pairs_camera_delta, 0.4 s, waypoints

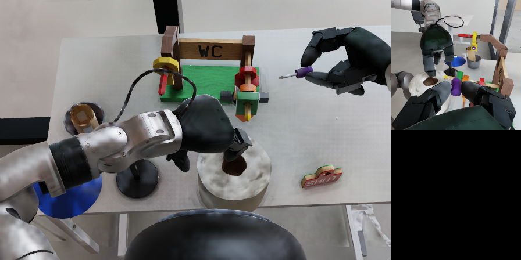R 171 -88 673, -93 33 15, -23 -86 46, 12, tips -13 77 129, -13 98 127, -50 44 61. L 21 49 698, 6 68 73, 97 -21 12, 56, tips 32 53 123, 34 118 129, 53 42 46. Camera 766, -3 -46 -89

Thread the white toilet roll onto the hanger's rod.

R: position x=+0 y=+0 z=+0 grip=-12 thumb thumb_x=+0 thumb_y=+0 thumb_z=+0 index index_x=+0 index_y=+0 index_z=+0 middle middle_x=+0 middle_y=+0 middle_z=+0 | L: position x=+5 y=+6 z=+6 rotation rx=+0.8 ry=+0.9 rz=+0.0 grip=+6 thumb thumb_x=+0 thumb_y=+1 thumb_z=+0 index index_x=+0 index_y=-1 index_z=+0
